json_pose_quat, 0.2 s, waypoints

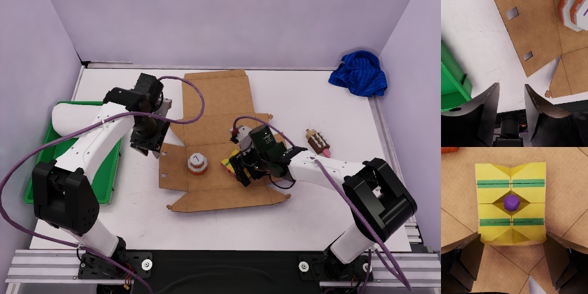R 286 -64 41, 42 48 -77, 71 -70 -5, 71. L 288 213 147, 24 -6 -97, -27 -96 0, 31. Camera -178 9 943, 52 1 -85, 1 -100 0
{"right": {"position": [0.286, -0.064, 0.041], "rotation": [0.152, -0.871, -0.354, -0.305], "gripper": 0.071}, "left": {"position": [0.288, 0.213, 0.147], "rotation": [0.014, 0.983, -0.133, 0.122], "gripper": 0.031}}

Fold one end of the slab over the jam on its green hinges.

{"right": {"position": [0.291, -0.072, 0.044], "rotation": [0.082, -0.930, -0.257, -0.250], "gripper": 0.031}, "left": {"gripper": 0.032}}
